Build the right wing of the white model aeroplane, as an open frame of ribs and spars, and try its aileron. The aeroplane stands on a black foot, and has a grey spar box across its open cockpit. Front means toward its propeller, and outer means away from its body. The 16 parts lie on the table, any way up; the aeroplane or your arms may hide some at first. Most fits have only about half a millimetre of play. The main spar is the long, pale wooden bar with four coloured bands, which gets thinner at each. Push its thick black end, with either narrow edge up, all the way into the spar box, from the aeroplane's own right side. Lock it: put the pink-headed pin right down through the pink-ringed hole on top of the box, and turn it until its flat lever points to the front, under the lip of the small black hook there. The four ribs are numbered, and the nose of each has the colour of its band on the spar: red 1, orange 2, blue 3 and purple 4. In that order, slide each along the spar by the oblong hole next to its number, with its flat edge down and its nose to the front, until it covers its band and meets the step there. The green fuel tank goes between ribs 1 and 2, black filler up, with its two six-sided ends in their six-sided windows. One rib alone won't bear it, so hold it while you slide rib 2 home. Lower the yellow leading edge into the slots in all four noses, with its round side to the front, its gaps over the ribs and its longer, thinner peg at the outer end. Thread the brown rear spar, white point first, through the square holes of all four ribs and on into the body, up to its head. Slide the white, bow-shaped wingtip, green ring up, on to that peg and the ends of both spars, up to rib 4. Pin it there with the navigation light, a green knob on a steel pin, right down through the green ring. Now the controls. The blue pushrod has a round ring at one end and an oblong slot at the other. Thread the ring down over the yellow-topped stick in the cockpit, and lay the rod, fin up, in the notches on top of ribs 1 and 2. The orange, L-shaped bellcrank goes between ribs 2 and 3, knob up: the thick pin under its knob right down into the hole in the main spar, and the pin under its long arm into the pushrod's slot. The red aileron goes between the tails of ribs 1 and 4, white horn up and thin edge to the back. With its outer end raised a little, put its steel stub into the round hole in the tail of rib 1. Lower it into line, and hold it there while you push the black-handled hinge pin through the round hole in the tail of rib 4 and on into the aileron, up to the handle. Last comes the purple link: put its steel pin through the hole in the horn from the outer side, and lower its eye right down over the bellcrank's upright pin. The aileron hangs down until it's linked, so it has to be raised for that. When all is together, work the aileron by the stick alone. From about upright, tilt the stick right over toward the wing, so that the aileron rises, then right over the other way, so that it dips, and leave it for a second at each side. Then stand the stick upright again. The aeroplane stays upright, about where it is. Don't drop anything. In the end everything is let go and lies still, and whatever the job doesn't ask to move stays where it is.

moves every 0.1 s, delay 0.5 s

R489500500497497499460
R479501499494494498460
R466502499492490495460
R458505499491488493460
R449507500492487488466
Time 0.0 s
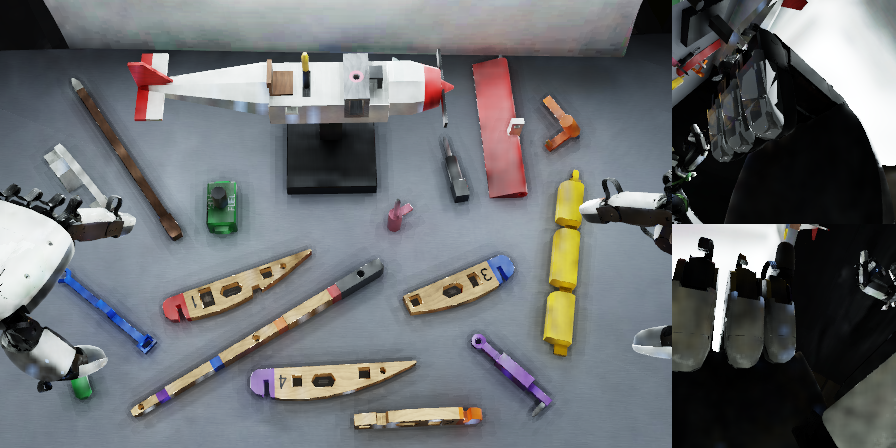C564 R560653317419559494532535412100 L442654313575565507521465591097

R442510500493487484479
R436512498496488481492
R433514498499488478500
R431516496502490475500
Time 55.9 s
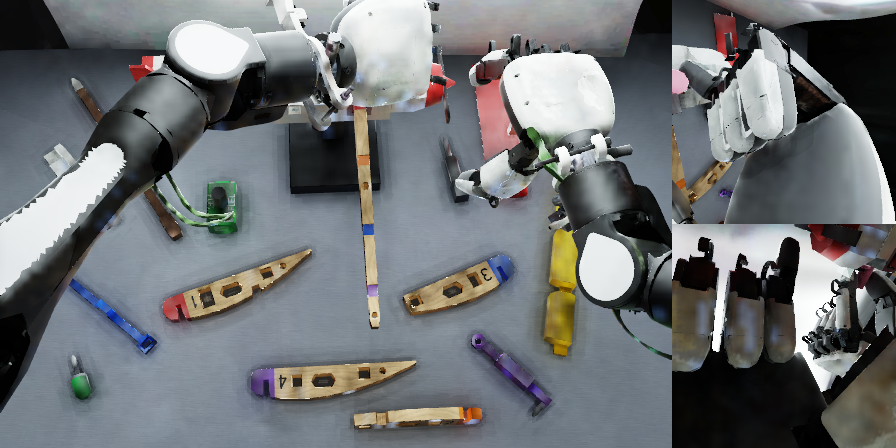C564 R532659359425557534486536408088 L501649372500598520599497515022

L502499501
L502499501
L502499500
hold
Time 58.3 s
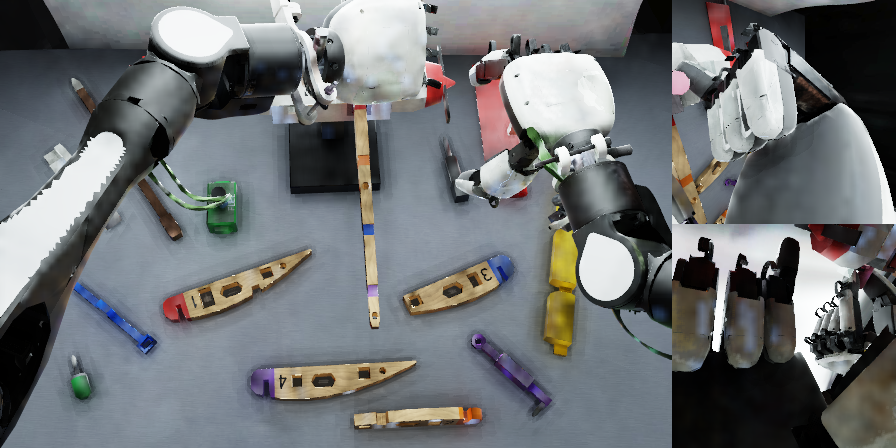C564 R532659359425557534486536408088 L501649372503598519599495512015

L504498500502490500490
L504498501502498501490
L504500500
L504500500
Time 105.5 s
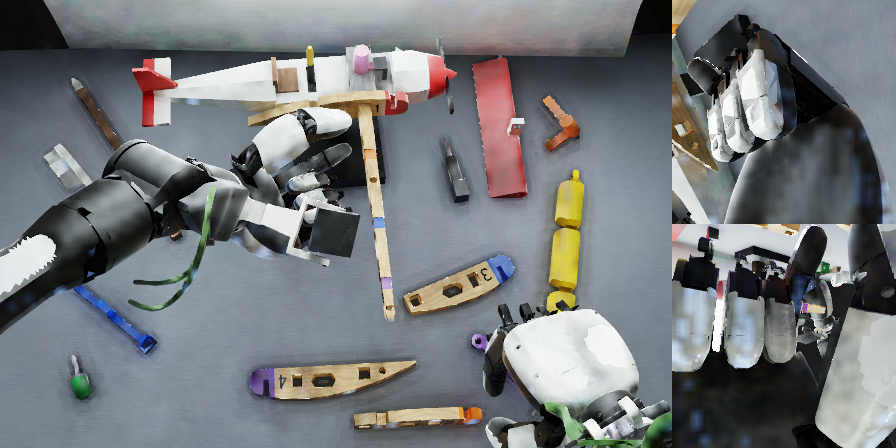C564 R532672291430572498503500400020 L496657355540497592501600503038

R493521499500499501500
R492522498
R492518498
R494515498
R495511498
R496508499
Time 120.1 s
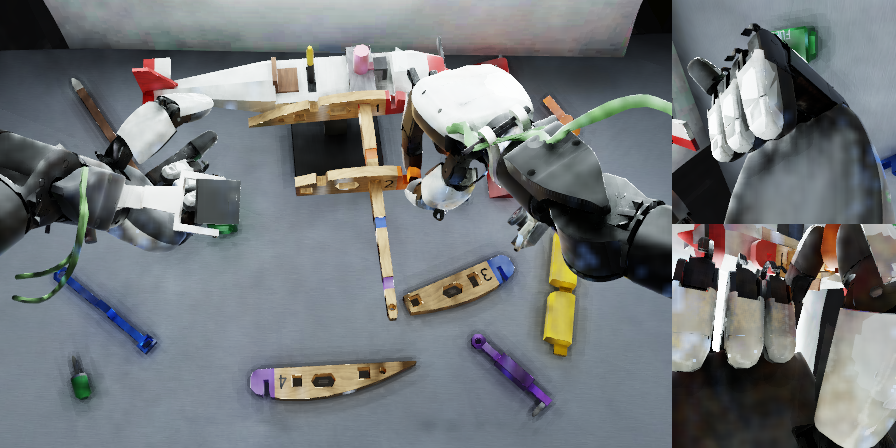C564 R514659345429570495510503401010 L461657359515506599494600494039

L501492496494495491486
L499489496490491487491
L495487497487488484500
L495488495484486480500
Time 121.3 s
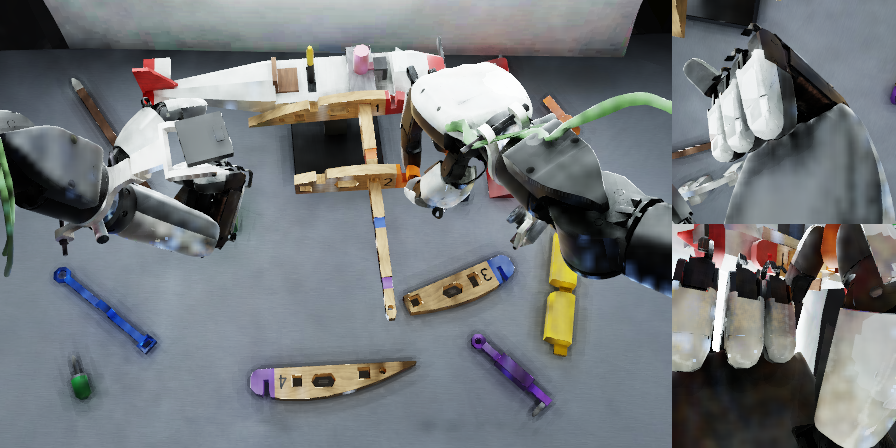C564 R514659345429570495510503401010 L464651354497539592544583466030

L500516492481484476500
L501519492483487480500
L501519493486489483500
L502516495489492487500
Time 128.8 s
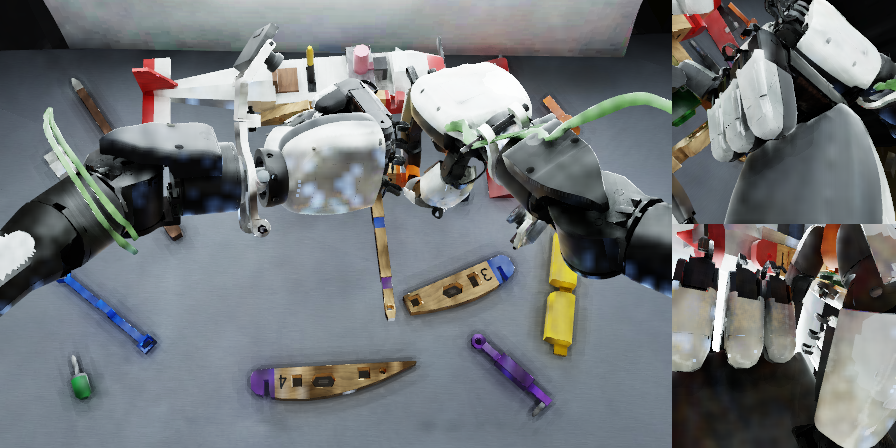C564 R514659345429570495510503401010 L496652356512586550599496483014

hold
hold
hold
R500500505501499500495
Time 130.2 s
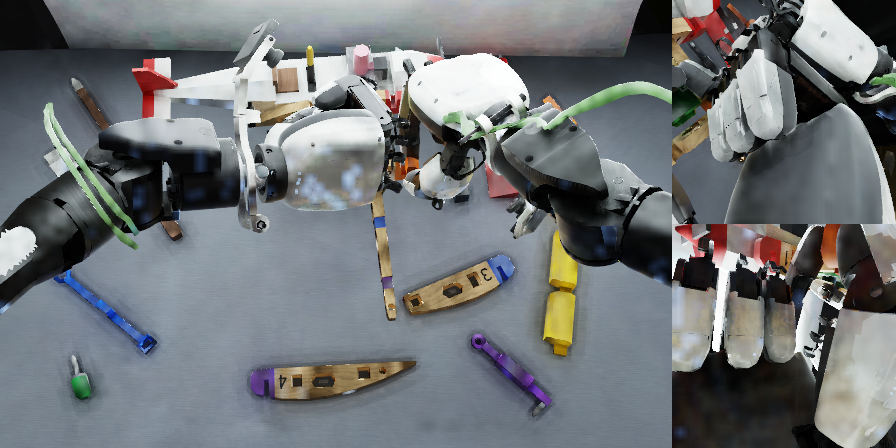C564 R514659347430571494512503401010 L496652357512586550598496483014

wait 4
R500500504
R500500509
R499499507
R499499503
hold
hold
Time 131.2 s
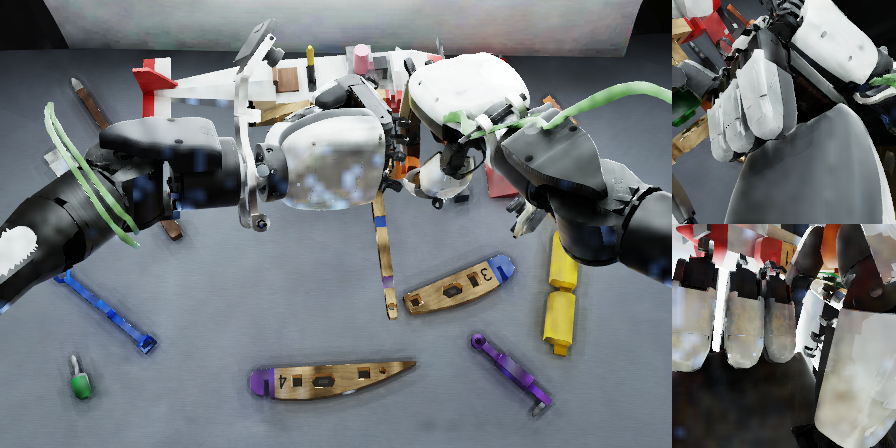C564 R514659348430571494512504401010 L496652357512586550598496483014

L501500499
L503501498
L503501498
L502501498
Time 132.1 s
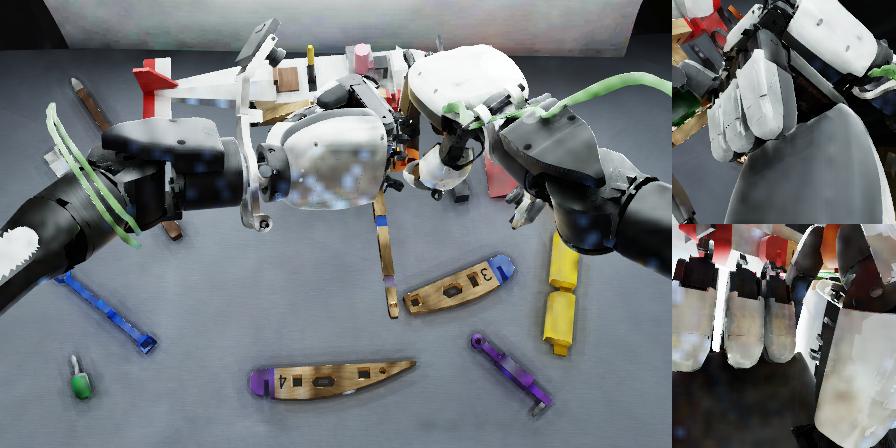C564 R514659350430571494512504401010 L496652357512586550599496483014

L502501498
L502501498
L502501498
L502501498
L502501498
L502501498
L502501498
L502501498
R500500504501499500495 L501500498
R500500507501498500495 L502500498
R500500507
R500500505
R499500503
R499500502
R499500502
R499500502
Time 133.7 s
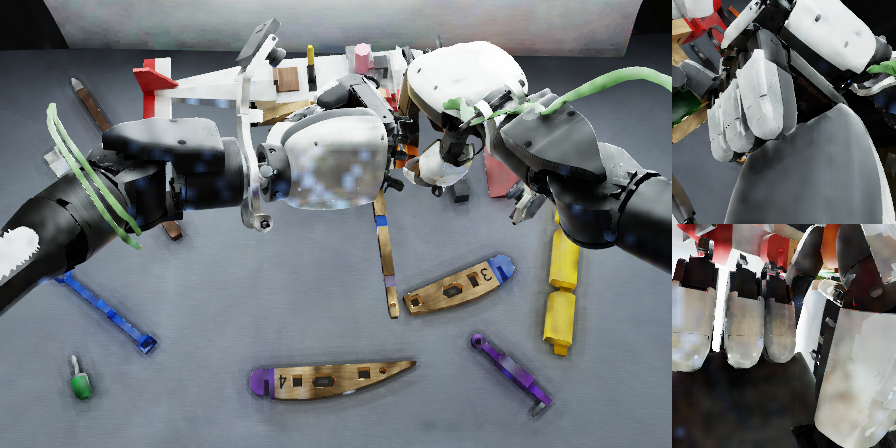C564 R514659351430571493514504401010 L496652357511586550599496484014

R499500502
hold
hold
hold
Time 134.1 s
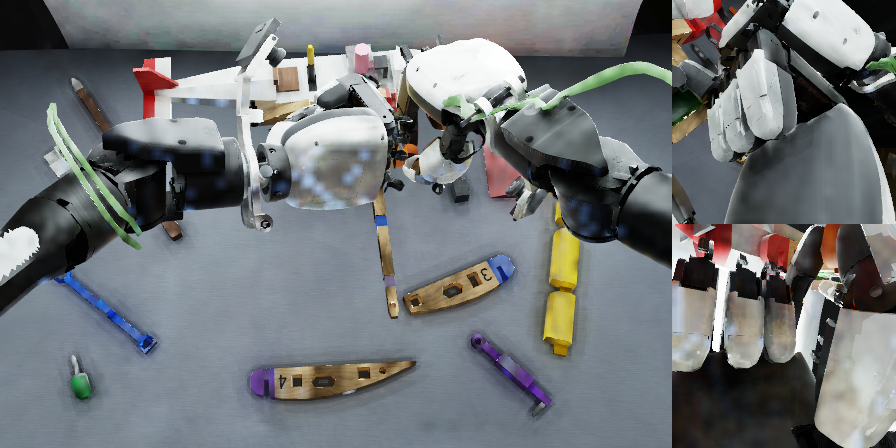C564 R514659351430571492515504401010 L496652357511586550599497484014

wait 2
R501499500500499500518 L498501501500500500517
R501499500500499500518 L497501502500499500517
R501499500500500500511 L498500501500500500513
R503502498499499499507 L499500500501500500507
R504502498499499499506 L497499501501500500506
R503501499500500500505 L497500501500500500505
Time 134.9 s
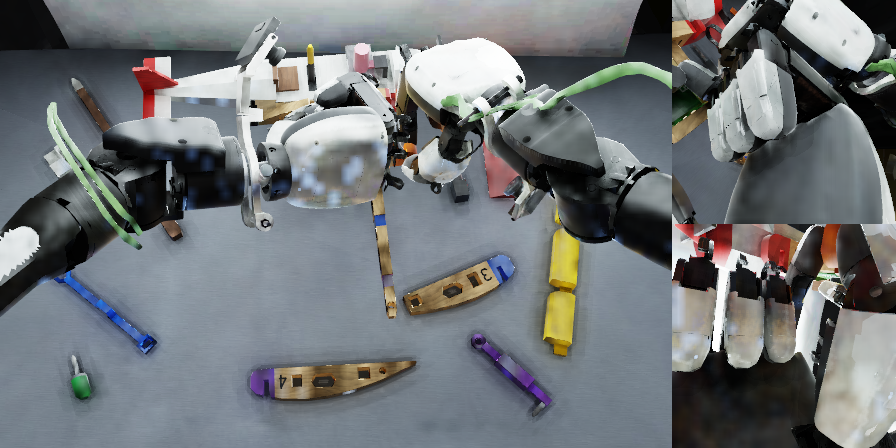C564 R514659352430571493515504401010 L496652357511586551599497484014

R502501499500500500505 L497500501
R503501500 L497499501
R502501500 L498500501
hold
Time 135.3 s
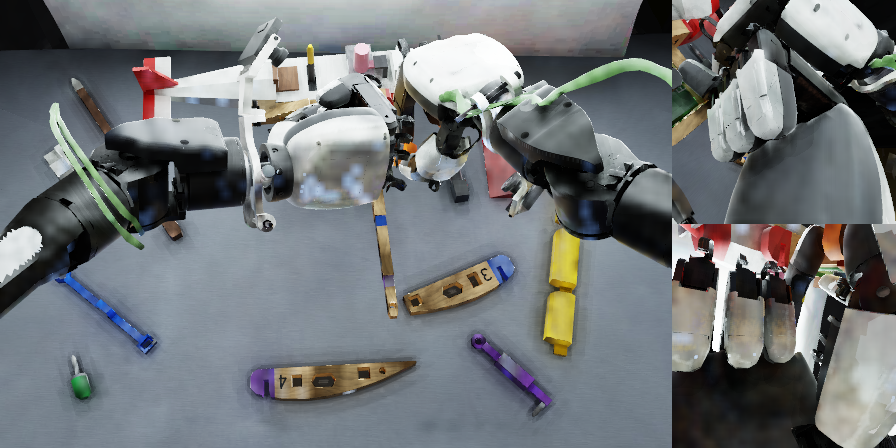C564 R513658352430571493514504401016 L497652357512585551599496484020

hold
hold
hold
R512497498500500500529 L500489495
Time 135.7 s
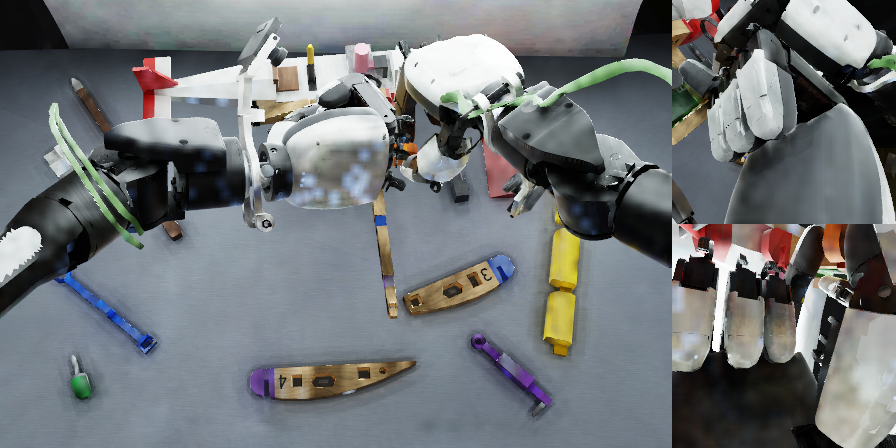C564 R513658352430571493514504401017 L497652357512586550599496484021

R524494496500500500529 L501479491
R530492496501498499522 L496476490
R530490496502496498513 L490477491500499499500
R521489493502491496509 L481490494498497500500
R512488488502486495506 L475499497497497500500
R507490486501485493505 L476502499497497500500
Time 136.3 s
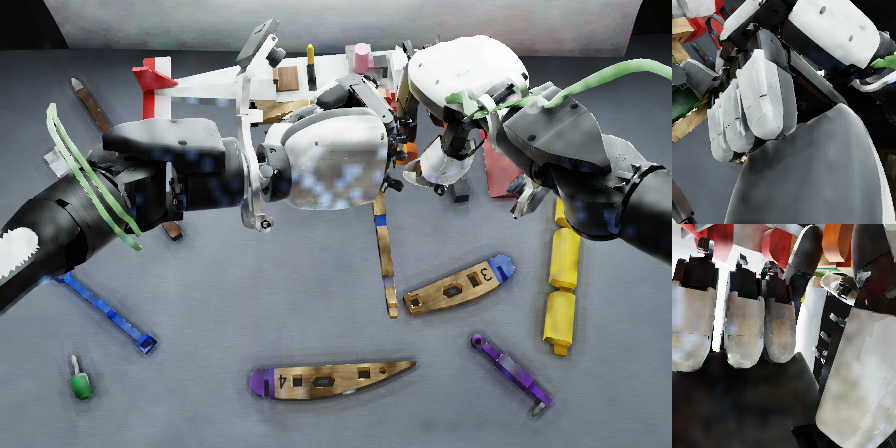C564 R515658351429570492515504401027 L496651356511586550599497484021

R506494486500485491505 L478503501498497501500
R503499484497487489505 L487501501
R503502484496490486505 L495500501
R507506486499491480500
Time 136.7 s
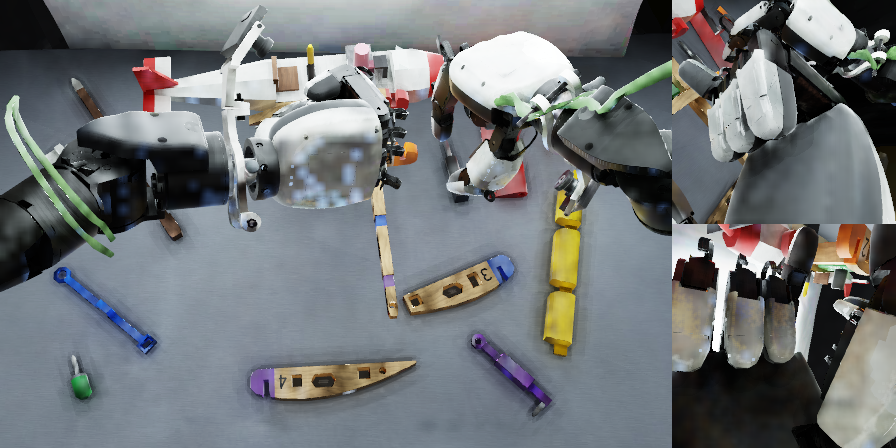C564 R524655349433573487524505403040 L493644353512587549599495485021

R507508484499492476500
R507510484501494474500
R505511484503495474500
R503513484507497475500
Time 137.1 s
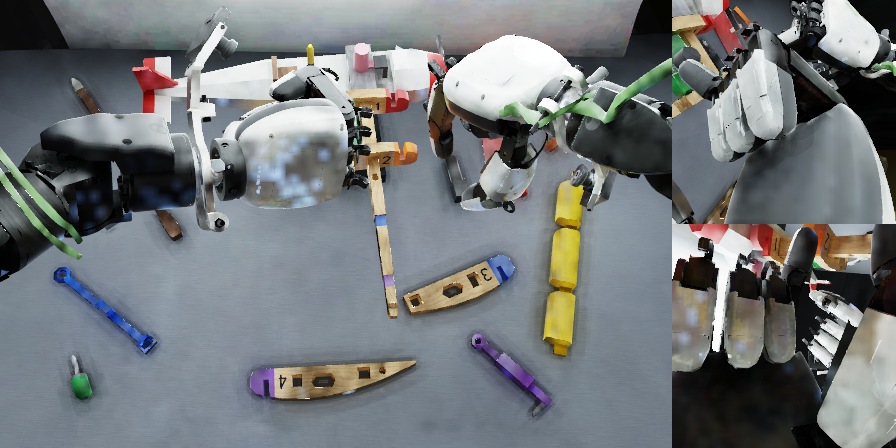C564 R525653343442577474541499409041 L487645353509588547599496488021

R501514483509498478500
R500517483511497482500
R500520482512498485500
R500521484512498488500
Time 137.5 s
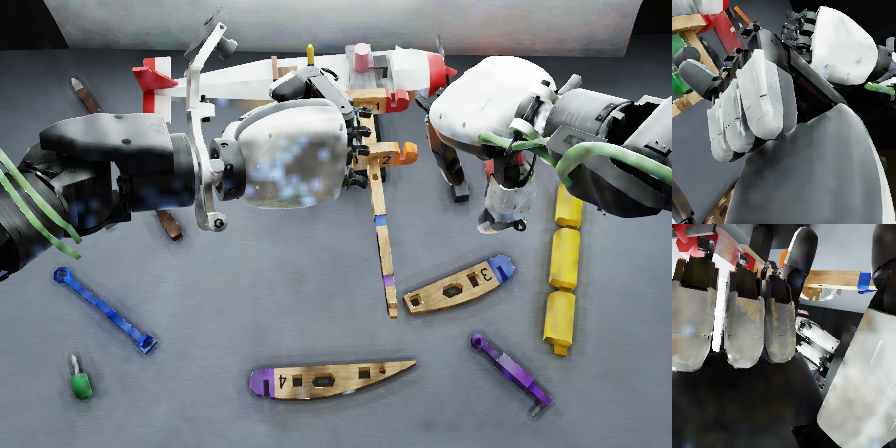C564 R528656337464588469544486411041 L487645353509588547599496488021

R500520485512498491500
R499517488510498494500
R498514490507498496500
R497510493505498498500
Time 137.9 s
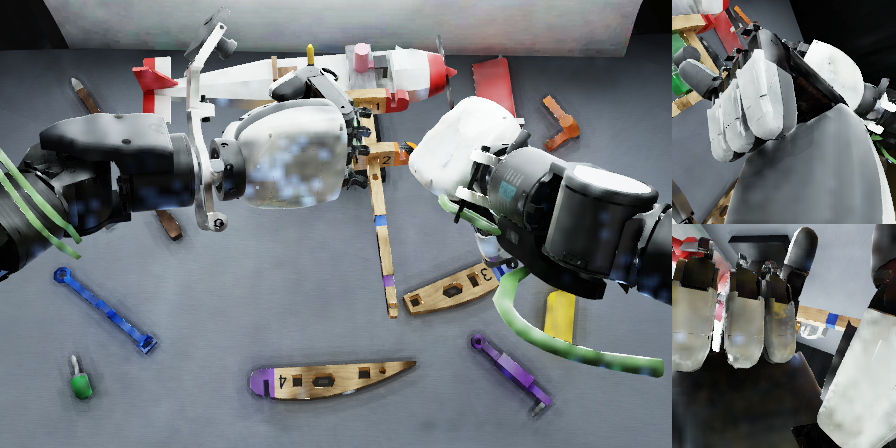C564 R530662332489597480539486409041 L487645353509588547599496488021

R497508495504498499500
R498505496
R498502497
R497500499
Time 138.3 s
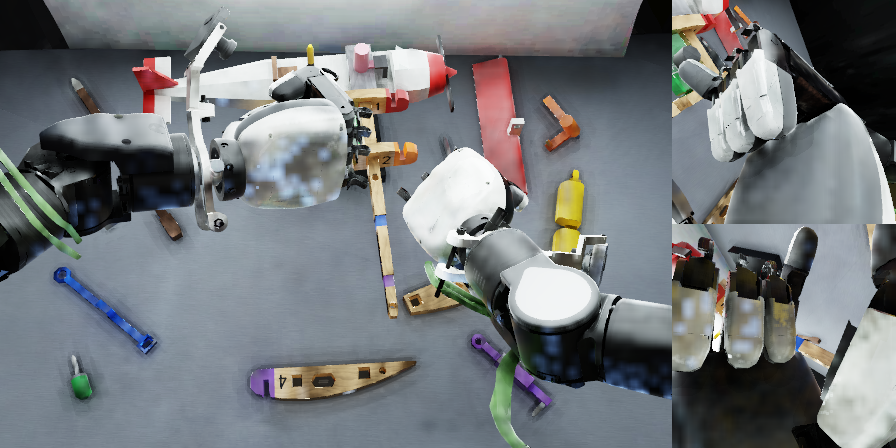C564 R531669327499600495538496408041 L487645353509588547599496488021

R497500500
R497500499
R497500499
hold
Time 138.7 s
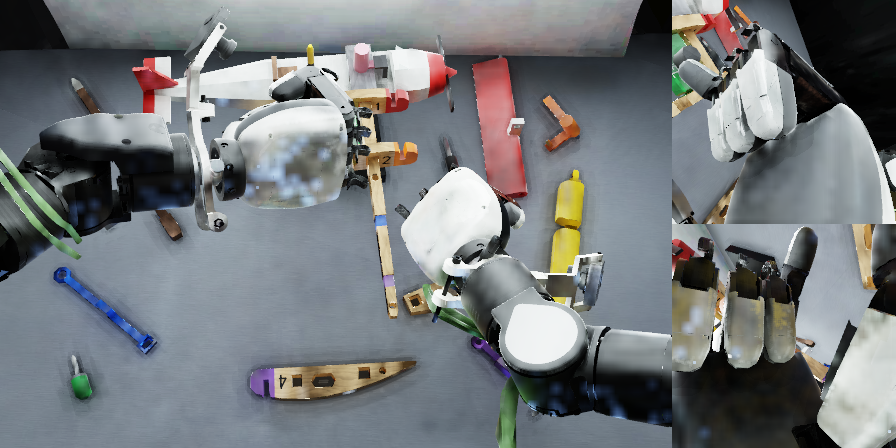C564 R532671326501600500540499408041 L487645353509588547599496488021

hold
hold
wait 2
R501508501
R501517501
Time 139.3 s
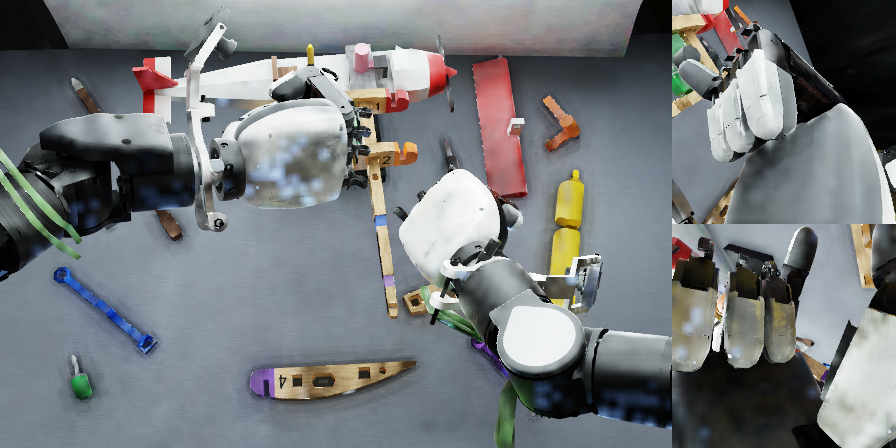C564 R531672325501600499540499408041 L487645353509588547599496488021

R501521500
R500521499
R498516500
R498513500
R499509500
R500508500
R500504500
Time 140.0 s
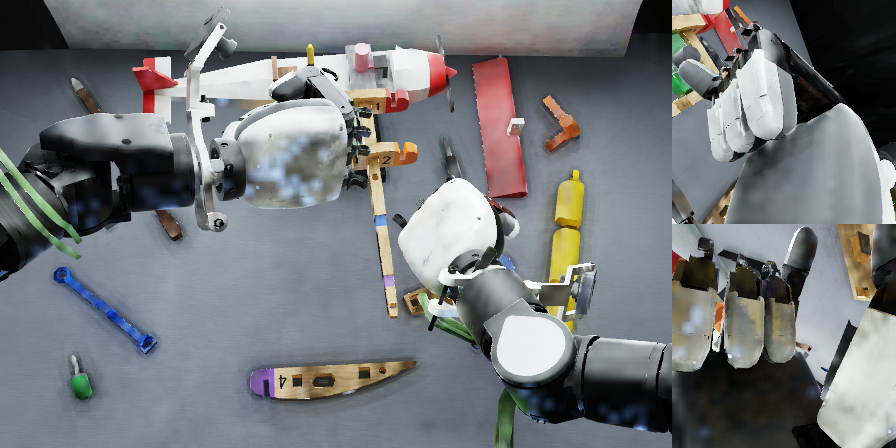C564 R531677326500600500539500408041 L487645353509588547599496488021

R500502500
hold
hold
R500502500501500500473
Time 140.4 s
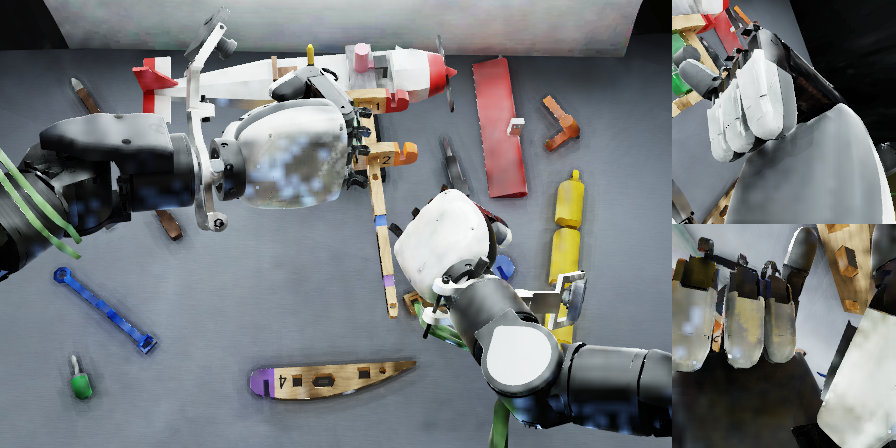C564 R531681326500600500540500408041 L487645353509588547599496488021

R500503500501500500473
R501503500500500500482
R501502500499500500490
R501502499499500500490
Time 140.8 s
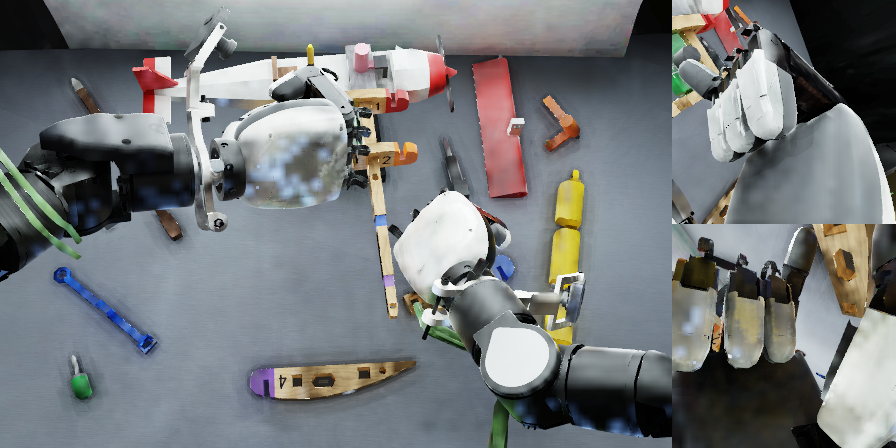C564 R531682326500600500540500408041 L487645353509588547599496488021

R501502499499500500490
R501502499
R501502499
R501501499
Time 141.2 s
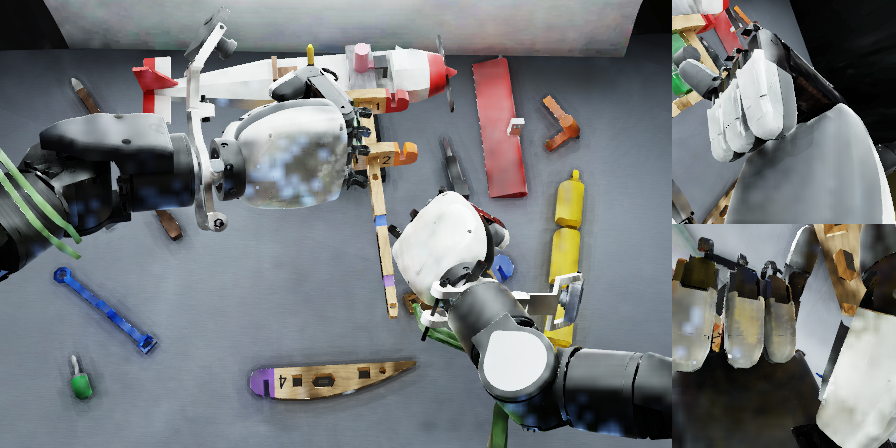C564 R530682326500600501540501408031 L487645353509588547599496488021

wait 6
R501489500 L501498497505502503500
R501477500500501500490 L503497495510504507500
R500460501500502503490 L504495493516506511500
R497447506500502506490 L504492493520508513500
R497435506496506513490 L504491491524509516500
R498429504491510519490 L503491491527510518500
R499428504489513523490 L503493490527510519500
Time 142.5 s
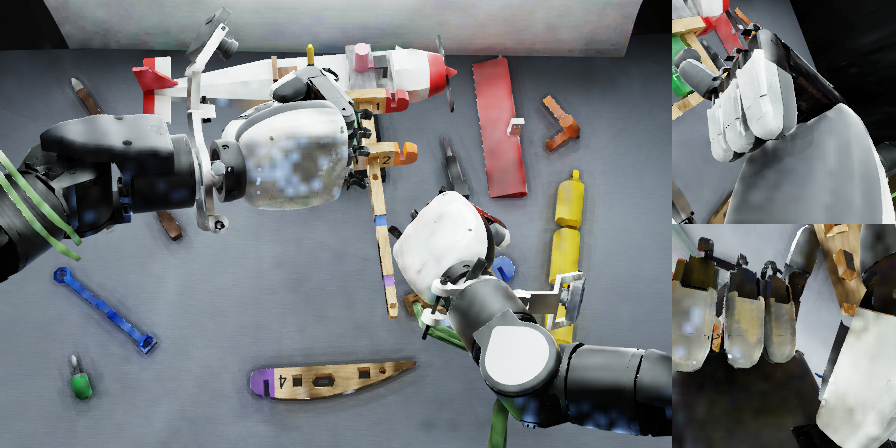C564 R531682325501600498540498408031 L487645353508586551599499486021

R500432505489514524490 L503493491527510518500
R503444504490513521490 L503493491527510518500
R503454504490512518490 L503493491527510519500
R503466504493509514490 L503493492528510519500
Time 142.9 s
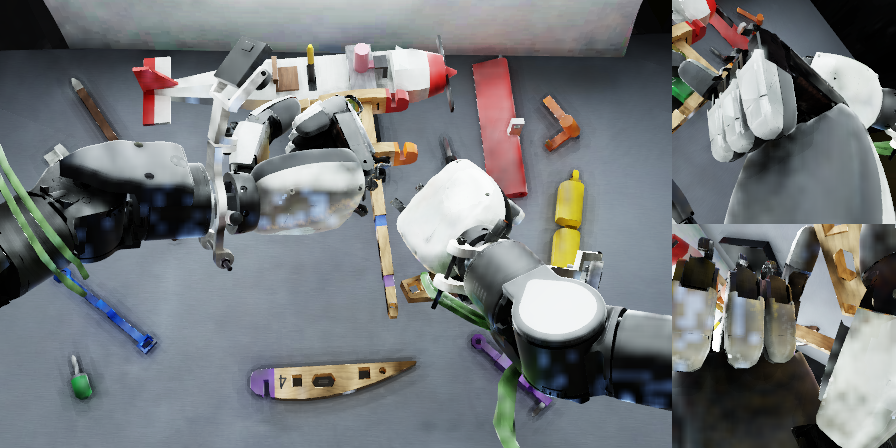C564 R528664323489599489536493407031 L490641350500566575594525478021

R503475504495507511490 L503493492528511519500
R503482503496505508490 L502495492527510519500
R503486503497504506490 L503494493527511518500
R504491504499503502490 L503494493528511518500
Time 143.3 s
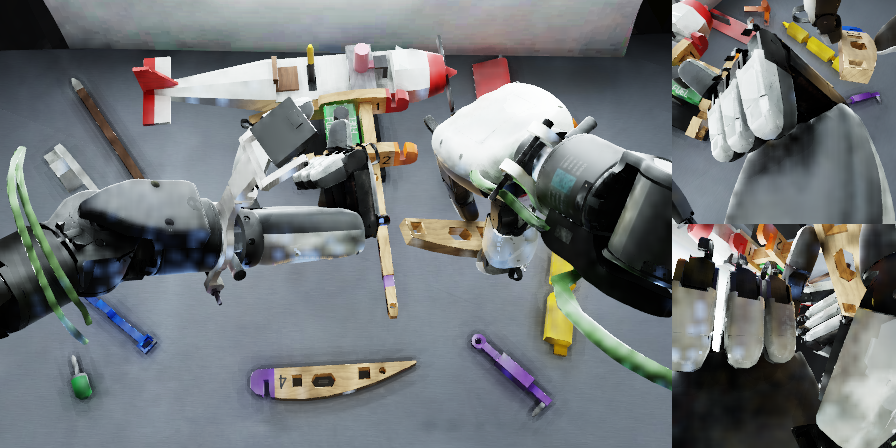C564 R525641322458587475525485404031 L492638347501532595580557480021

R504495504 L502494494528510518500
R503497503 L501495495527509519500
R502497503 L502494495527509519500
R502497503 L503493494529511519500
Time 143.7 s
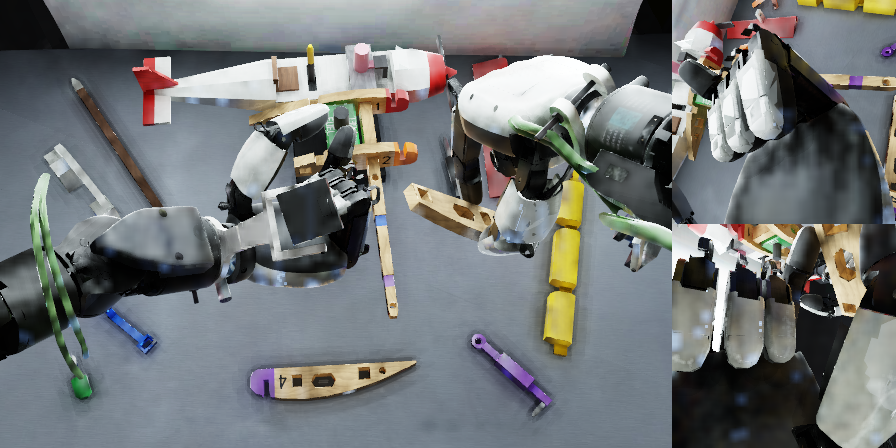C564 R525633321443576471521479404031 L494635343514493599558581497021

R503497503 L502494495529510519500
R502498502 L501494496528509518500
L502493495529509518500
L503492494529509518500
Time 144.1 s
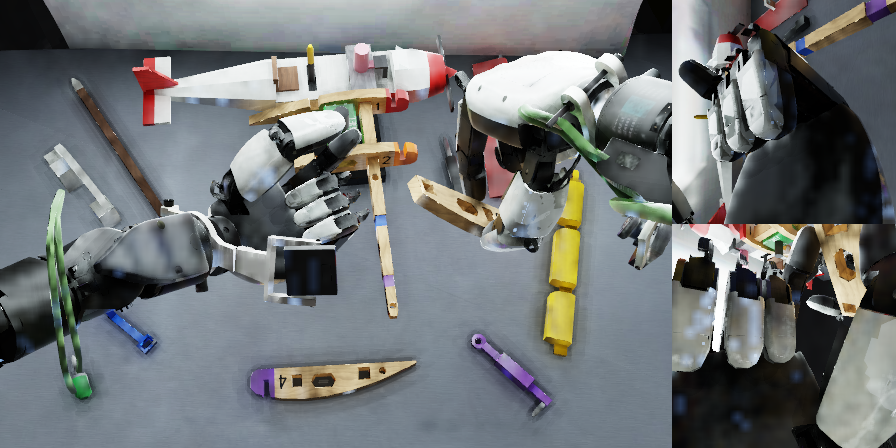C564 R525632322441575471519478404031 L496632341535463586536590524021

L504492494529509518500
L504492495528509518500
L504491495529508517500
L504491494529508517500
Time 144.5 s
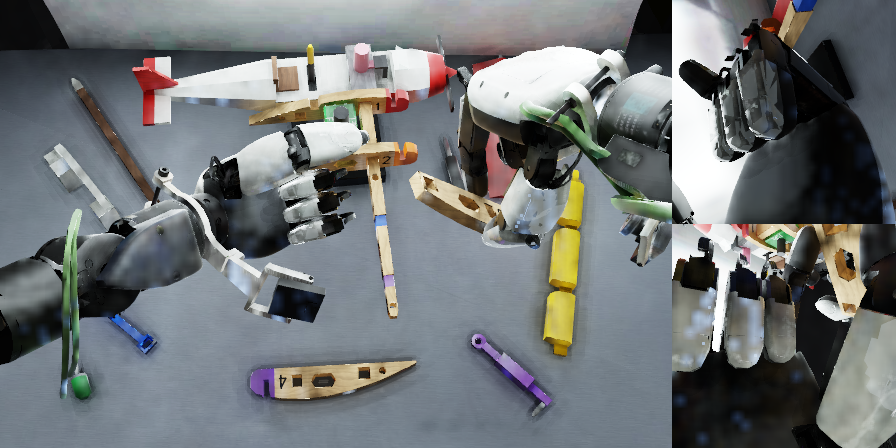C564 R526631322441576472519479404031 L499630337560446559519581555021

L504492494530508517500
L504491494530508516500
L504492493530508517500
L504492493530507517500
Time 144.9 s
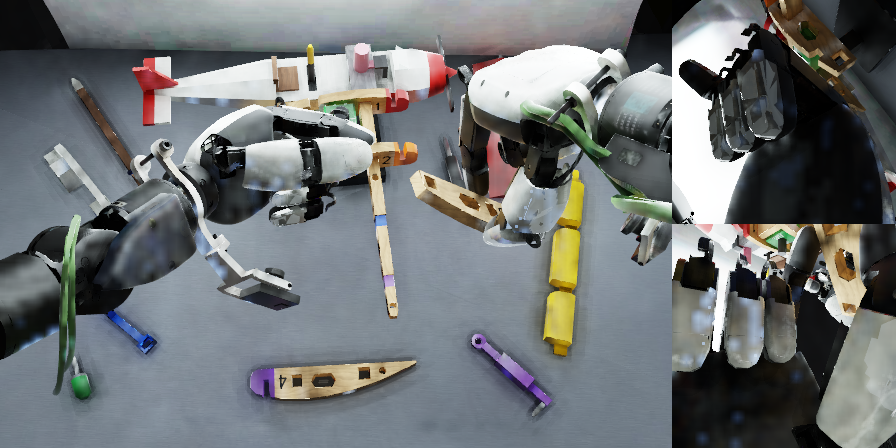C564 R526631322441576472519479404031 L500629334582448526509556582021

L505491493531507516500
L505491493531507515500
L506492492531506515500
L506493492531506515500
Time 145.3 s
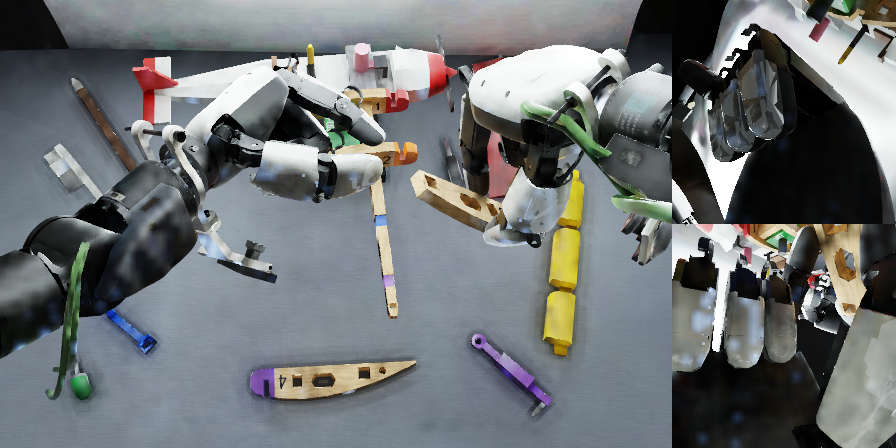C564 R526631322441576472519479404031 L502627332594467496511520597021

L506492491531506514500
L506493490532505514500
L506494490532505514500
L508495489531506513500
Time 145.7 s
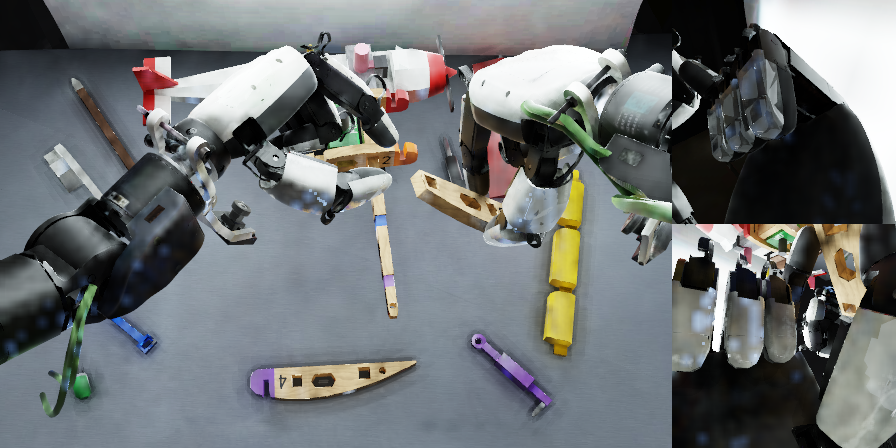C564 R526631322441576472519479404031 L504625329598498478521480596021

L508496488531506512500
L507497489528504510500
L507497490525504508500
L506498492519503506500
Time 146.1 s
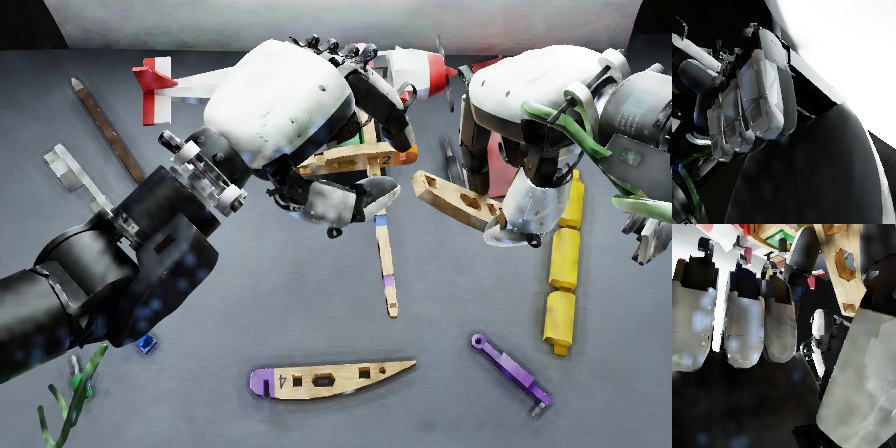C564 R526631322441576472519479404031 L507622326593531478536446576021

L505499493515503505500
L505500494510502503500
L504500496508501502500
L503500497504501501500
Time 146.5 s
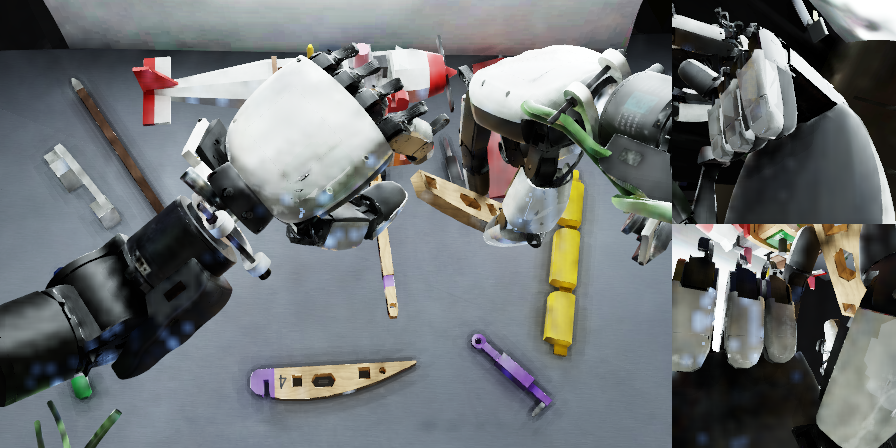C564 R526631322441576472519479404031 L508621323584554492551428546021

L502500497
L501500498
hold
hold
